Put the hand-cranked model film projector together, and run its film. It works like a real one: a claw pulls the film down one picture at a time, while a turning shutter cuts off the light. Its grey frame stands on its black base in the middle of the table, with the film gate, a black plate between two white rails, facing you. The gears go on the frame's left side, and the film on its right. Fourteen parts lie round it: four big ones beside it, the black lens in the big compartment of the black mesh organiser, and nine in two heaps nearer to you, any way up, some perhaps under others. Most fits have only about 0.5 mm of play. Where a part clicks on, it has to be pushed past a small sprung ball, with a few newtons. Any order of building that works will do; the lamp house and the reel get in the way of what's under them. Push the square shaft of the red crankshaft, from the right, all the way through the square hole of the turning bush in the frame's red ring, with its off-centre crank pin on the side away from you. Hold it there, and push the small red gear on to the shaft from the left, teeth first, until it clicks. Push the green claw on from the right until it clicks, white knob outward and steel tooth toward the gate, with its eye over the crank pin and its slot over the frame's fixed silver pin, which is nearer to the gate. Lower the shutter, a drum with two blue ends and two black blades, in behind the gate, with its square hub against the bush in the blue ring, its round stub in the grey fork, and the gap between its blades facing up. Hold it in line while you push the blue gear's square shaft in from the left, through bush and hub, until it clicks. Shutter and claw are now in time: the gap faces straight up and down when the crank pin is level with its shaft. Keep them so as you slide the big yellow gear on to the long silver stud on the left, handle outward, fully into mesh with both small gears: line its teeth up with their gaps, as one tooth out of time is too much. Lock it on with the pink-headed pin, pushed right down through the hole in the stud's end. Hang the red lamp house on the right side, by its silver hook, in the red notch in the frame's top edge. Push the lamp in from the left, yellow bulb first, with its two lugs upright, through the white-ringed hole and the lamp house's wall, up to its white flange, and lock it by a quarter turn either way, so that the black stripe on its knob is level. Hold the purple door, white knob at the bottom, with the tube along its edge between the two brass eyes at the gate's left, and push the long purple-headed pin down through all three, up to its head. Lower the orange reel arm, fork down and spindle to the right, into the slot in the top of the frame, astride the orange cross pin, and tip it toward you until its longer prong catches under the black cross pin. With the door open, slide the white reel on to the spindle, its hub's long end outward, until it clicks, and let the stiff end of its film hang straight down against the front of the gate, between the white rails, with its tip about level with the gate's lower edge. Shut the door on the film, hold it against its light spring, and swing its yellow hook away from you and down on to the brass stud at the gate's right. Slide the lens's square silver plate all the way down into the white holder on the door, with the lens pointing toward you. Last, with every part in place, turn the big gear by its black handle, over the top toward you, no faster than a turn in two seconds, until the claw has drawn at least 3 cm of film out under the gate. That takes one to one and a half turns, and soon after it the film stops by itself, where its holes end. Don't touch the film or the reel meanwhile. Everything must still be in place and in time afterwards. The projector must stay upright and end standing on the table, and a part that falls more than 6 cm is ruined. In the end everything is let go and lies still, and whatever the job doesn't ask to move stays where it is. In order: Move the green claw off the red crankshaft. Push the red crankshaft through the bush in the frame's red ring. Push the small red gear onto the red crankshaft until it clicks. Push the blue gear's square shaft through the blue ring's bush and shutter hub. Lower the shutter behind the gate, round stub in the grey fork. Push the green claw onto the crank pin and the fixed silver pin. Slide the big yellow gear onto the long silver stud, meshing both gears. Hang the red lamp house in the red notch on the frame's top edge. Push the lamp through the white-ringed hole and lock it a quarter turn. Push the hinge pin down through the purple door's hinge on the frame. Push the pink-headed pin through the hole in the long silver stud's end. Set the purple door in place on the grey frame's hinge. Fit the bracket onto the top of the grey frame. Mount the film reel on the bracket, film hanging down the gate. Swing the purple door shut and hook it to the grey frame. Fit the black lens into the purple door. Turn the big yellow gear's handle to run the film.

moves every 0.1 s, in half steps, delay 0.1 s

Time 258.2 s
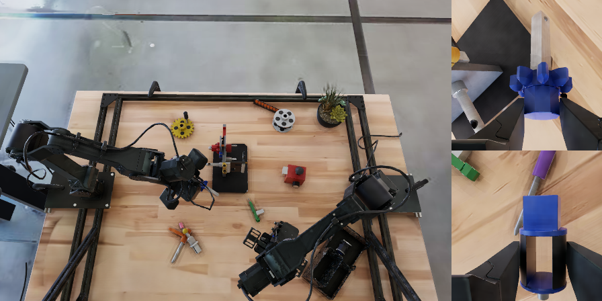C566 R534746278500595530586515451028 L480735329562576520454555431020

L460460570514454453490
L457466558510460460490
L461472548506468464490
L469482534503476473490
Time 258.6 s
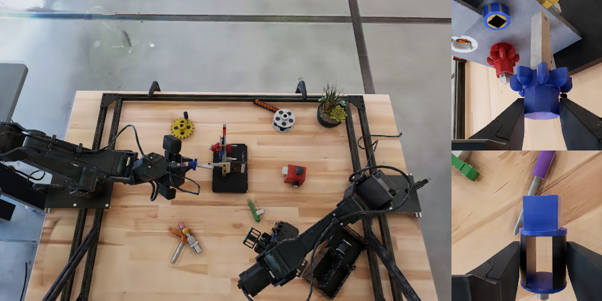C566 R534746278500595530586515451028 L474728340572556542488569428020

L480490519501486484490
L492494506500494494490
hold
hold
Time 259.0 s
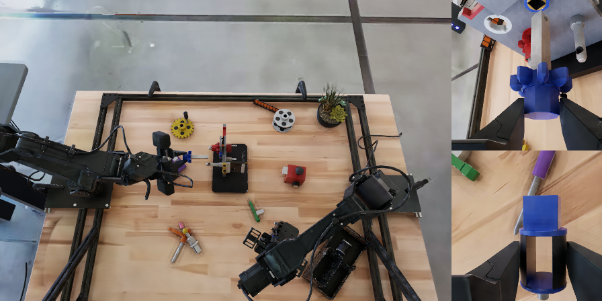C566 R534746278500595530586515451028 L470726344573548549501570429020

hold
hold
L510506507
L529516519
L533520523
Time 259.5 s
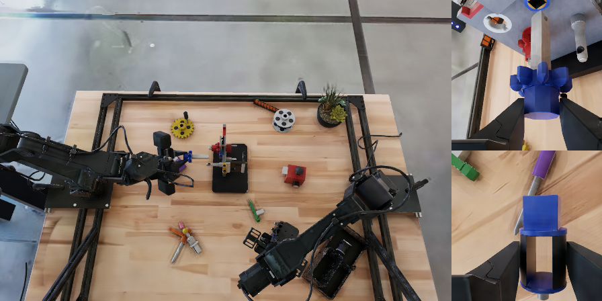C566 R534746278500595530586515451028 L473728346572548549502570429020

L519510512
L504504504
hold
hold
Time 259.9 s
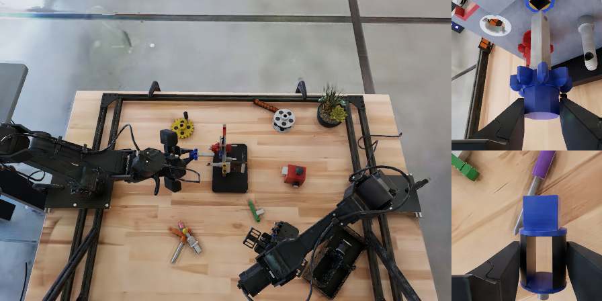C566 R534746278500595530586515451028 L475729347573548549501570429020

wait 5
R499498501
R499494504499496499490
R497490506496492496490
R499486510494488495490
R499482516494484495490
R499480518493480493490
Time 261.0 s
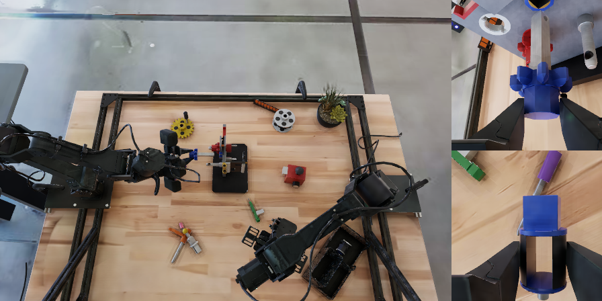C566 R533743280501596527589511456028 L475729347573548549501570429020

R499476521491476492490
R501472525491472492490
R501470528491470492490
R503470530488468492490
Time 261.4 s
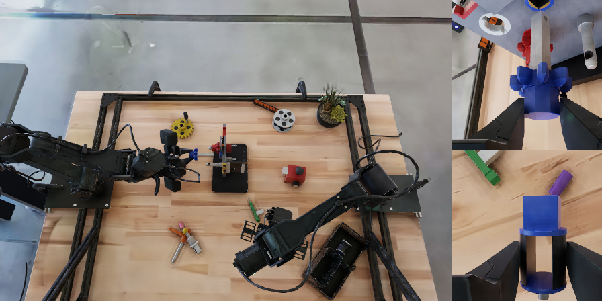C566 R533738285503598521597503474028 L475729347573548549501570429020

R504466531487464493490
R506464532487462493490
R506462532487460496490
R507462534486460498490
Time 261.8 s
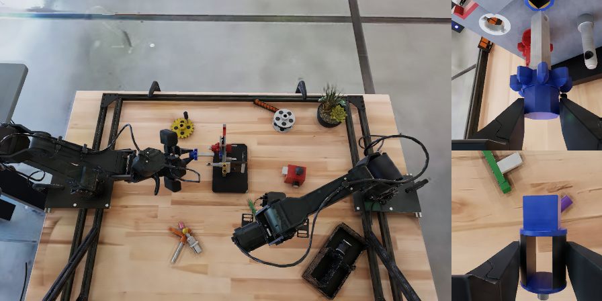C566 R534730291503599512600497499028 L475729347573548549501570429020

R510462534486458498490
R513462533487458499490
R513462533487458502490
R514462532487458505490
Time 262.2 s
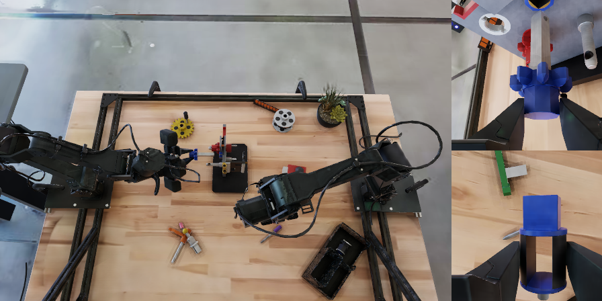C566 R535723298502600502596498527028 L475729347573548549501570429020

R515464531487458505490
R517464529489458506490
R517466529490460507490
R518468525491462510490
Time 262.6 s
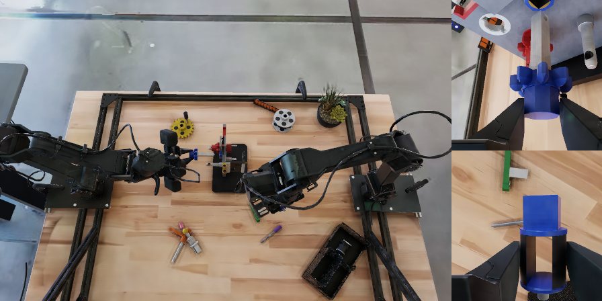C566 R538716303499600494586504550028 L475729347573548549501570429020

R517472523493464510490
R516472521493466510490
R515476519495468509490
R515478516495472509490
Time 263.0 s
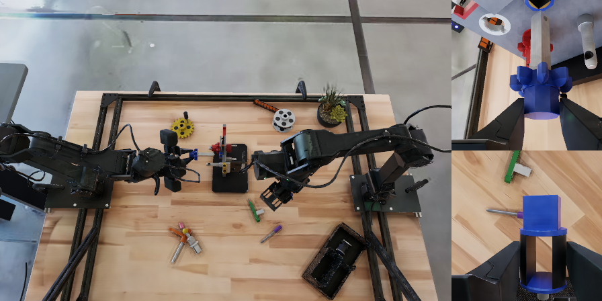C566 R541710308495599487571513569028 L475729347573548549501570429020

R513480515496476510490
R512484511498480509490
R509488508499482507490
R506490505499488504490
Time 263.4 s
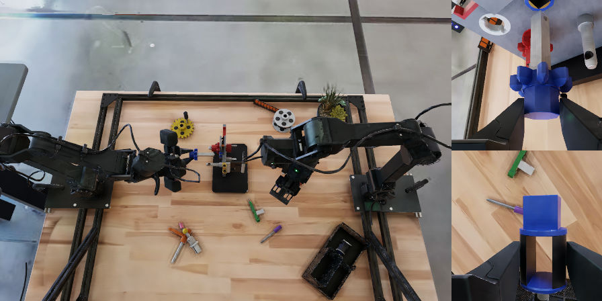C566 R543706311491598483558519579028 L475729347573548549501570429020

R504494504499494501490
hold
hold
hold
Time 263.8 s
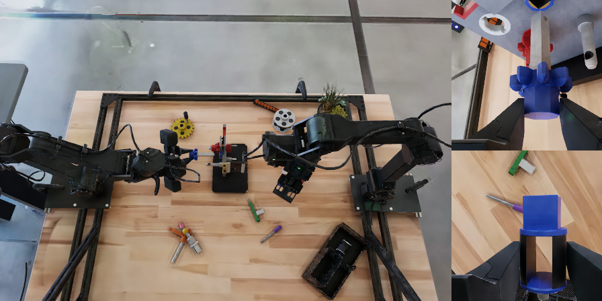C566 R544705311491598482555520581028 L475729347573548549501570429020

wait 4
R494500503499498501490
R479504511499492504490
R461508521499484507490
R442512534499478510490
R430516547501472514490
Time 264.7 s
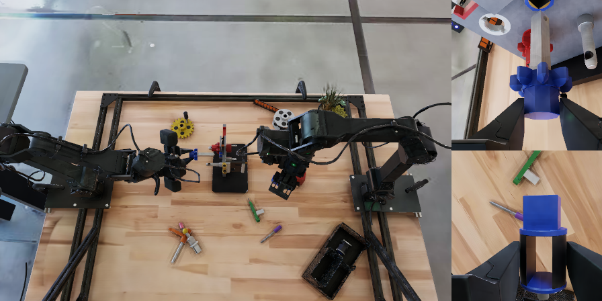C566 R539706314489597480548523585028 L475729347573548549501570429020

R420522560501470517490
R419526570502468518490
R424528577502466518490
R431530578504468520490
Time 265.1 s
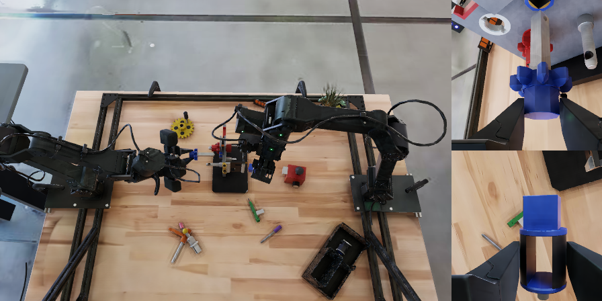C566 R521712329482595476523528593028 L475729347573548549501570429020

R441532576505472518490
R452530570505476515490
R465524555505480513490
R480514533503488508490
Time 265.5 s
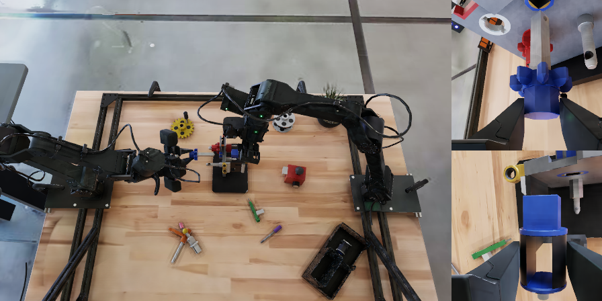C566 R513718341476594474506528596028 L475729347573548549501570429020

R491506513
hold
hold
hold
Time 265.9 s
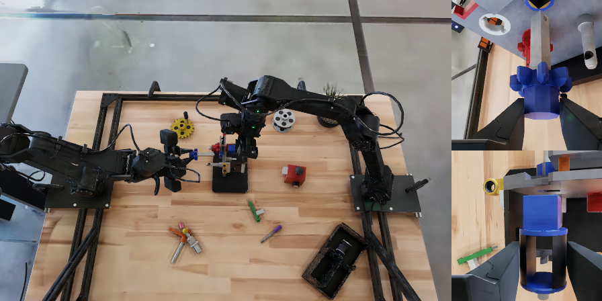C566 R511719344474593474502527596028 L475729347573548549501570429020

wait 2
R499508499
R494510500
R492516500499500499490
R493514502
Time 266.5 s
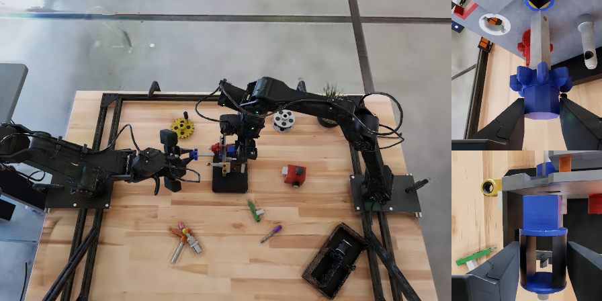C566 R510721344475593474501527596028 L475729347573548549501570429020

R494514500
R496514502
R499510499
R499510499
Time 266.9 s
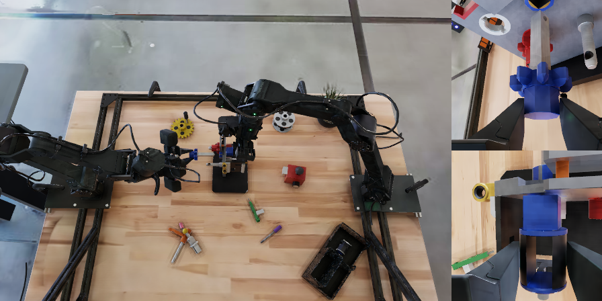C566 R509723344475593474501527596028 L475729347573548549501570429020

R499510501
R499510501
R500510500
R499510499
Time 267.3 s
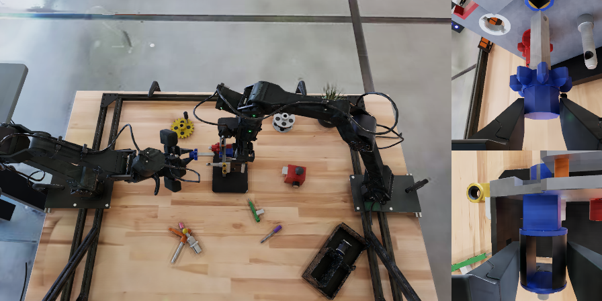C566 R509725344475593474501527596028 L475729347573548549501570429020

R500510500
R500506500
R500506500
R500506500
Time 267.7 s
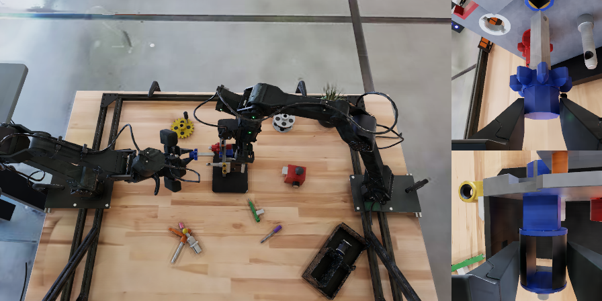C566 R509727344475593474501528596028 L475729347573548549501570429020

R500510500
R500508500
R500506500
R500506500
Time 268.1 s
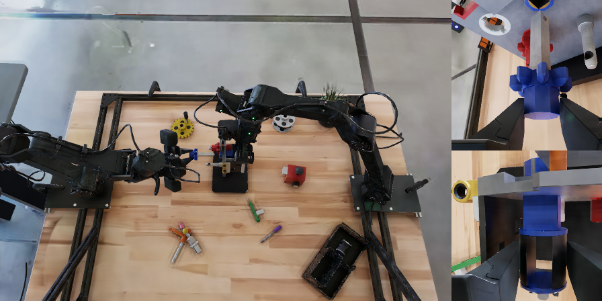C566 R509728344475593474501528596028 L475729347573548549501570429020

R500508500
R500506500
hold
hold
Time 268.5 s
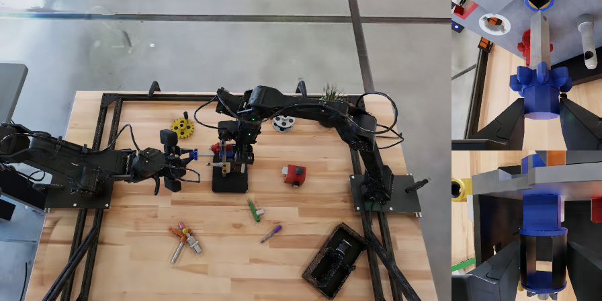C566 R509729344475593474501528596028 L475729347573548549501570429020

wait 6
R499498501
R499498501500502503490
hold
hold
hold
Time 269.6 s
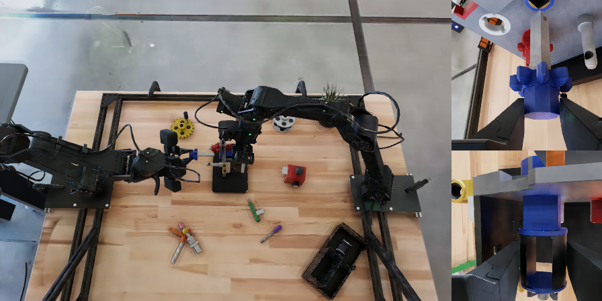C566 R509729344474593474502527596028 L475729347573548549501570429020

hold
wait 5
L507498498503500500490
L514500499
L518498501
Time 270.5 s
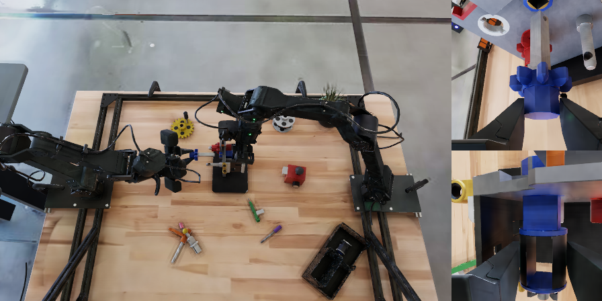C566 R509729344474593474502527596028 L476729347573548549501570429020

L518498501500502500490
L517498499
L518498501
L520498499
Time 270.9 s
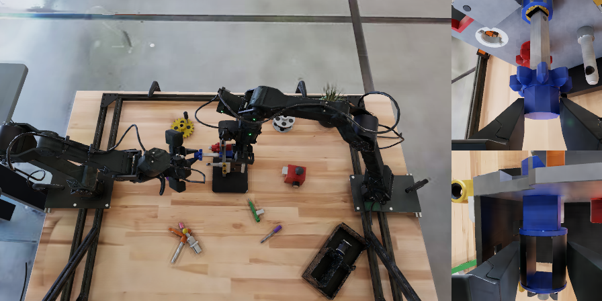C566 R509729344474593474502527596028 L479729347573548548500571429020

L521498501
L513498501
L514498499
L515500498
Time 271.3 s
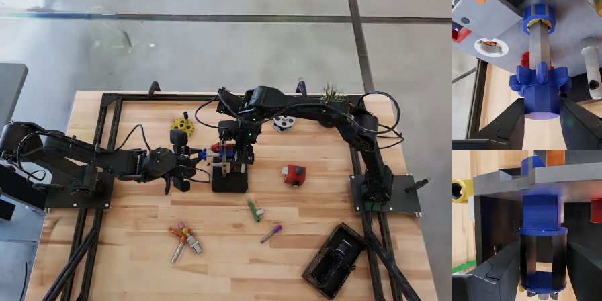C566 R509729344474593474502527596028 L482729347573548548500571429020

L514498499
L508498500
L508500500
L508500500
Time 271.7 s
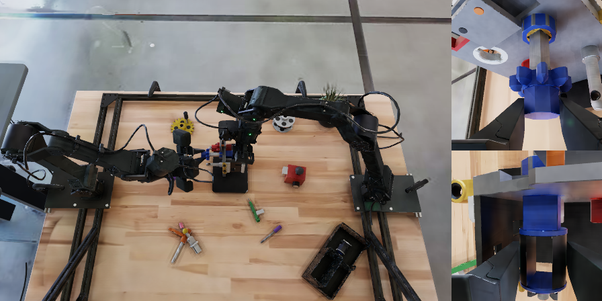C566 R509729344474593474502527596028 L485729347573548549500571429020

L511498500
L511498500
L508498500
L504498498
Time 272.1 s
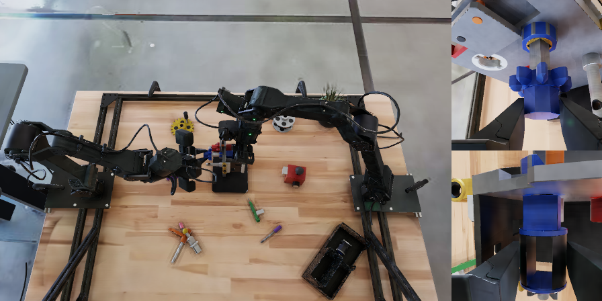C566 R509729344474593474502528596028 L486729347573548549500571429020

hold
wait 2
L508500500
L517498499
L513498501
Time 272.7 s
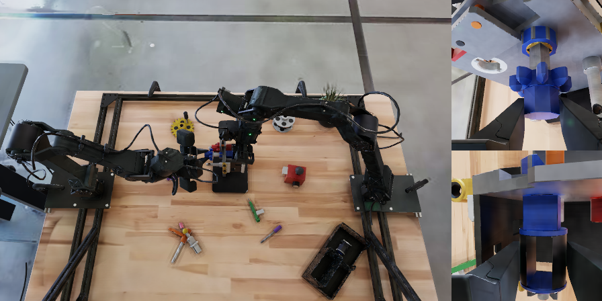C566 R509729344474593474502528596028 L488729347573548549500571429020

L511498500
L511498500
L513500501
L508498500
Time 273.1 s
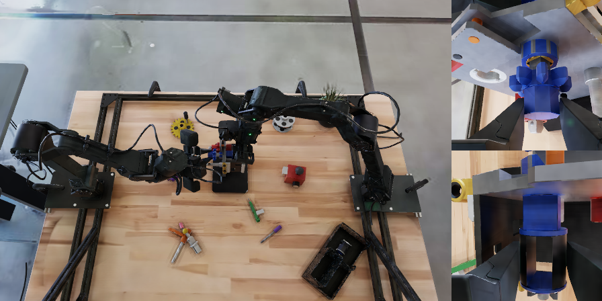C566 R509729344474593474502528596028 L490729347573548549500571429020

L506500500
L508498500500502500490
L511500500
L511498500
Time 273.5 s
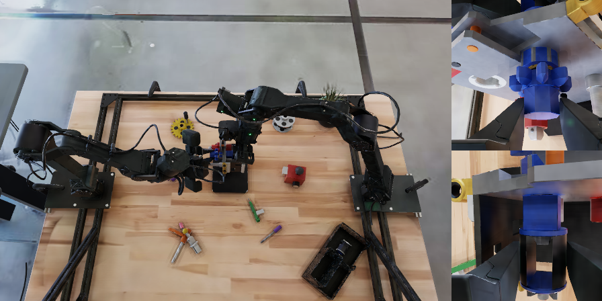C566 R509729344474593474502528596028 L491729347573548548500571429020

L506500500
L503498500
hold
hold
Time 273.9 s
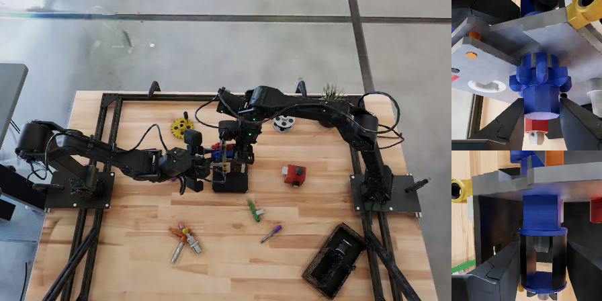C566 R509729344474593474502528596028 L492729347573548548500571429020

hold
L503498500500500500514
L503498500500500500510
L501500499500500500508
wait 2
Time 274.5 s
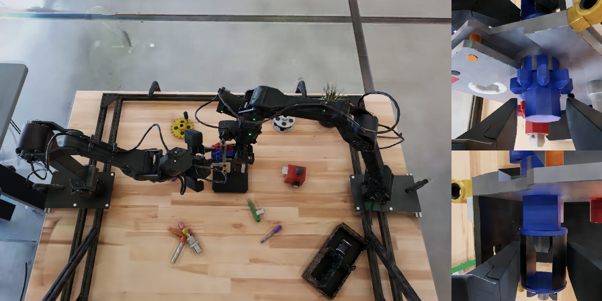C566 R509729344474593474502528596028 L492729347573548548500571429029

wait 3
L491496495
L483488489
L473486488500500503500
L464488494500498506500
L457500523502492515500
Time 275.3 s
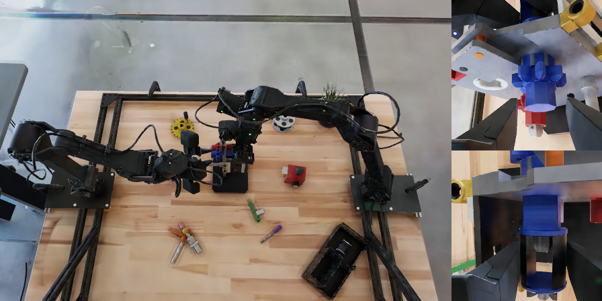C566 R509729344474593474502528596028 L488726345573549548498571430029

L454510547505486524500
L468510541504490520500
L468508538502490518500
L458510546501488523500
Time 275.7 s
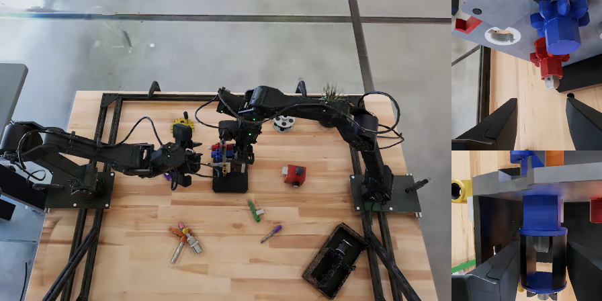C566 R509729344474593474502528596028 L481727352563557553494572431029

L462512541501490520500
L459510538501490520500
L451510542500490524500
L455508537499490521500
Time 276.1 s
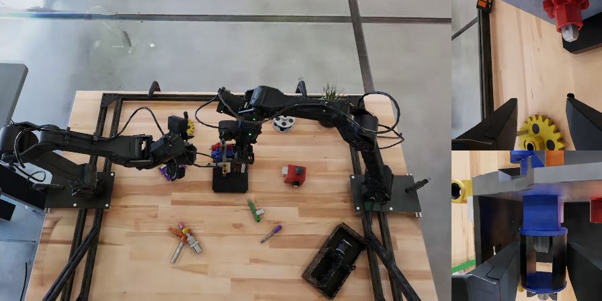C566 R509729344474593474502528596028 L473729360550564558489571430029

L450506533499490521500
L443506532497490524500
L449506529497490521500
L449504526497490521500
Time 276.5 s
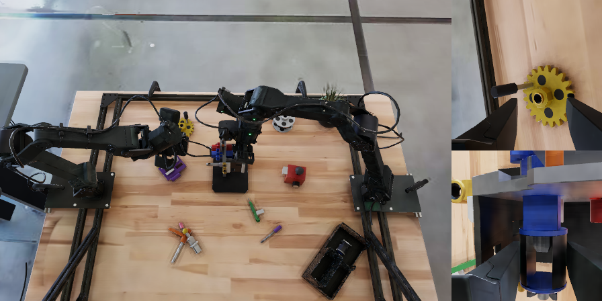C566 R509729344474593474502528596028 L462731366535572560483567428029

L439502528495488526500
L454502520497492519500
L461502516492494520500
L453502519488494527500
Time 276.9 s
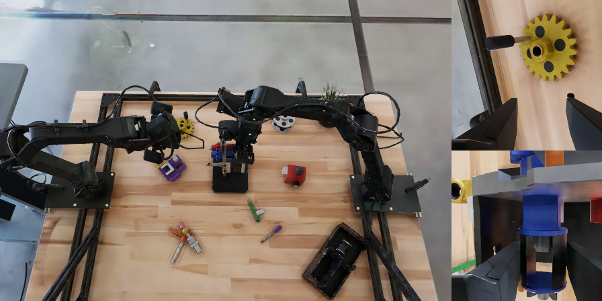C566 R509729344474593474502528596028 L453731371521578559478563425029

L470500524482498532500
L495504520477506533500
L515500516478510526500
L513502515478510524500
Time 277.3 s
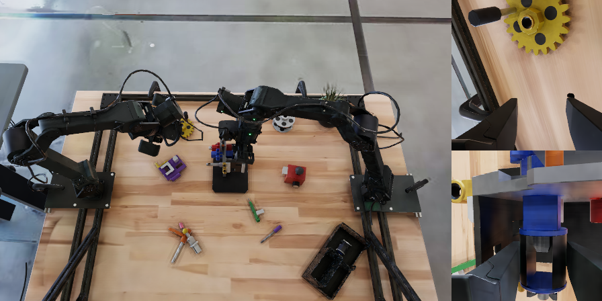C566 R509729344474593474502528596028 L449731374504588548466546418029

L512504516478510524500
L513506515476510524500
L512508516473510524500
L512508516473510521500
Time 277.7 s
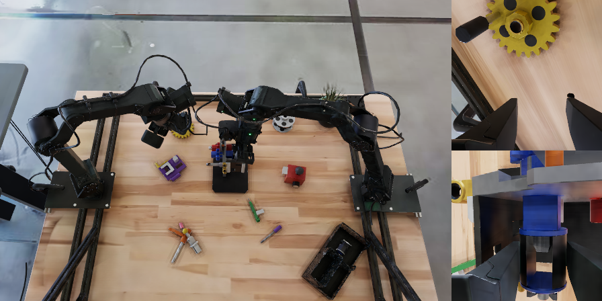C566 R509729344474593474502528596028 L452732378490595531454523414029

L511510515471512520500
L509512514472512518500
L515512511475514515500
L519512509481518512500
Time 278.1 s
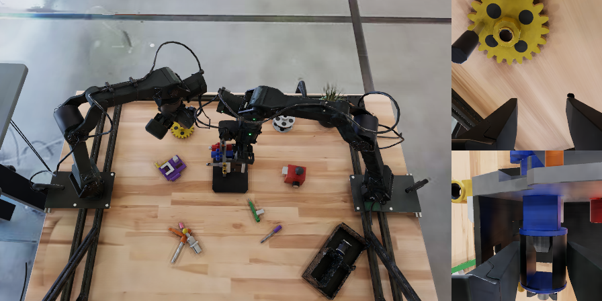C566 R509729344474593474502528596028 L454734380481597513445501416029

L526510505486524509500
L530510503490528507500
L531512499495528506500
L530510497499526504500
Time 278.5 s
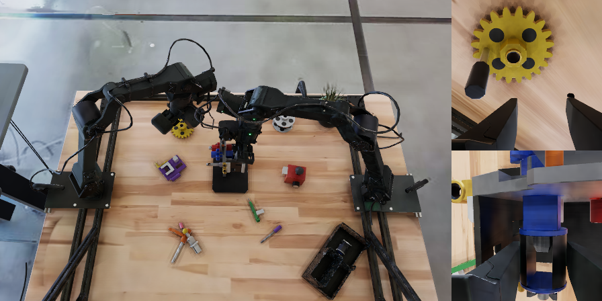C566 R509729344474593474502528596028 L459736381478597510433493426029

L525508496500522503500
L515504498501512501500
L510504498500510503500
L510502501500510503500
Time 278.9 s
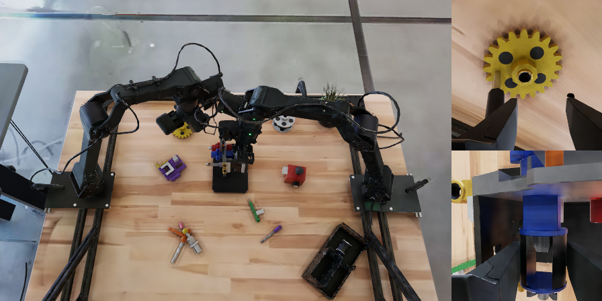C566 R509729344474593474502528596028 L464737380478597512424491435029

L511504500499510501500
L510504498500510500500
L510504498501508501500
L507504498501508501500
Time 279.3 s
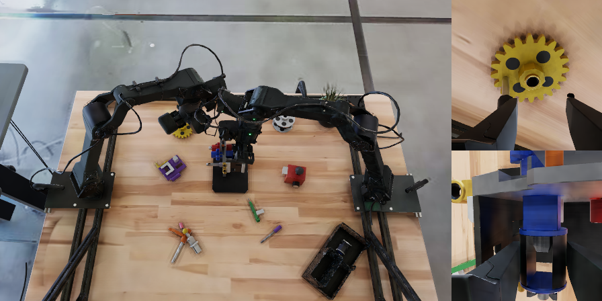C566 R509729344474593474502528596028 L466738380479597513420490441029

L508504500501508501500
L506504500499506501500
L504500501
hold
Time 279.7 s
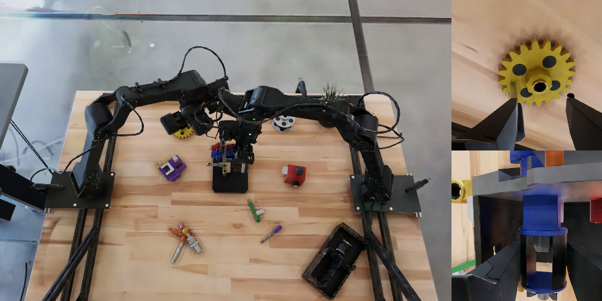C566 R509729344474593474502528596028 L468738380479597514417490444029

hold
hold
hold
R500500500499500499514 L490496505503506500513
R500500500499500499510 L481490515504512498513
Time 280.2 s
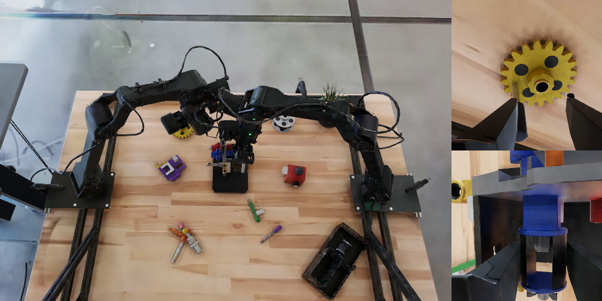C566 R509729344474593474502528596028 L468738380479597514417490445031

R499498501500500500508 L477488517504514498509
L478488518506516497500
L475492515506518497500
L474492514507518498500
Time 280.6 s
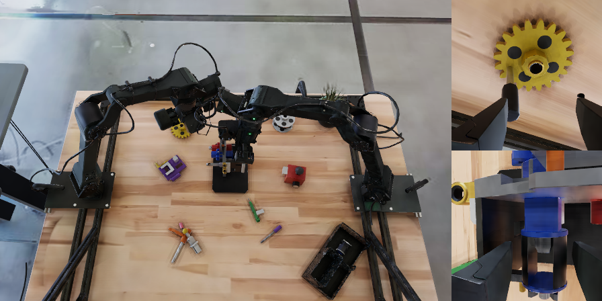C566 R509729344474593474502528596037 L463736383483597518412493453041

L472492515507518498500
L485496508503510500500
R506492503 L486504503507516501500
R513484507 L480510501511526500500
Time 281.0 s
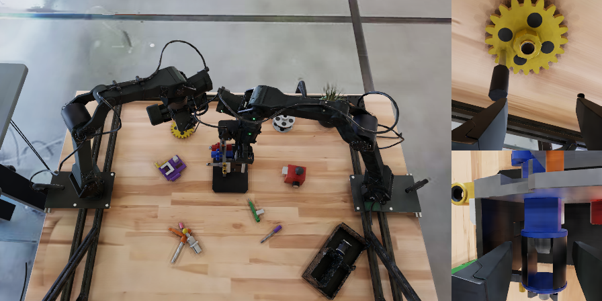C566 R509729344474593473502528596037 L458735385486596523407495464041

R512484505 L480512498511524500500
R514482502 L491514495508516500500
R517478499 L501518487507512498500
R520476499 L502522483506514500500
